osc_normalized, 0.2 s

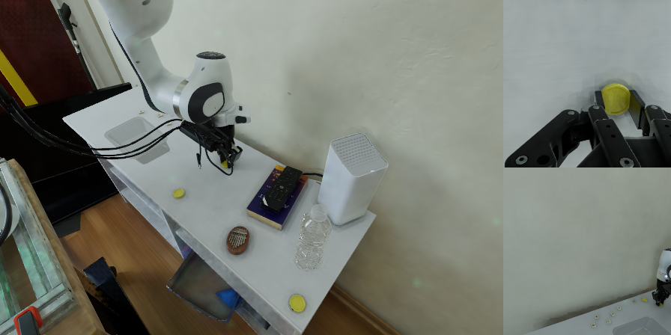R 553 -80 12, 0 0 -100, 0 100 0, 31. Camera 191 -573 577, 50 51 -70, 70 -72 -3

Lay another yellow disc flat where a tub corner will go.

[0.012, -0.012, 0.092, -0.002, 0.000, -0.031, 0.99]
